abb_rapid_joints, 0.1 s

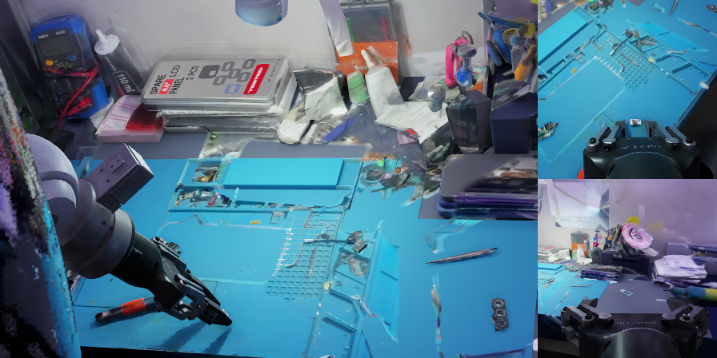R joints -105 71 31 128 13 -15 -1, 424 -217 115, 95 16 -27, 17 -99 1, 102. L joints -22 -32 90 -90 -75 34 15, 535 231 15, 28 -32 -91, -75 -66 0, 30. Camera -114 -196 852, 67 33 -66, 24 -94 -23
T_ROB_R: MoveAbsJ [-104.7,71.3,31.0,127.6,13.5,-14.5,-1.2], vmax, fine, tool0;
T_ROB_R: g_MoveTo 101.8;
T_ROB_L: MoveAbsJ [-22.0,-32.3,90.0,-89.5,-74.6,34.2,15.3], vmax, fine, tool0;
T_ROB_L: g_MoveTo 29.9;

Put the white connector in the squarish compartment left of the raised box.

T_ROB_L: MoveAbsJ [-24.8,-33.5,94.7,-89.4,-76.9,32.1,14.5], vmax, fine, tool0;
T_ROB_L: g_MoveTo 23.3;
